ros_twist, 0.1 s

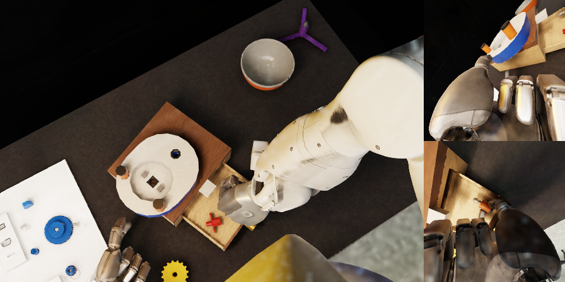R 326 -111 33, 39 -19 -90, 6 -97 23, 20, tips -42 -79 193, -38 -109 197, -22 -78 99, -2 -81 93, 16 -87 81. L 384 130 97, 63 -78 -1, 0 0 -100, 54, tips -49 65 193, -48 132 199, -20 79 100, 0 81 94, 18 85 83. Camera 222 31 955, 26 -15 -95, -50 -86 0

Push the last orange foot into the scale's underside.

right_twist: {linear: {x: 0.002, y: 0.000, z: 0.120}, angular: {x: 0.00, y: 0.00, z: 0.00}}
right_gripper: {position: 0.000}
right_thumb: {thumb_x: 0.000, thumb_y: 0.000, thumb_z: 0.000}
right_index: {index_x: 0.000, index_y: 0.000, index_z: 0.000}
right_middle: {middle_x: 0.000, middle_y: 0.000, middle_z: 0.000}
right_ring: {ring_x: 0.000, ring_y: 0.000, ring_z: 0.000}
right_little: {little_x: 0.000, little_y: 0.000, little_z: 0.000}
left_twist: {linear: {x: 0.000, y: 0.000, z: 0.000}, angular: {x: 0.00, y: 0.00, z: 0.00}}
left_gripper: {position: 0.055}
left_thumb: {thumb_x: 0.000, thumb_y: 0.000, thumb_z: 0.000}
left_index: {index_x: 0.000, index_y: 0.000, index_z: 0.000}
left_middle: {middle_x: 0.000, middle_y: 0.000, middle_z: 0.000}
left_ring: {ring_x: 0.000, ring_y: 0.000, ring_z: 0.000}
left_little: {little_x: 0.000, little_y: 0.000, little_z: 0.000}
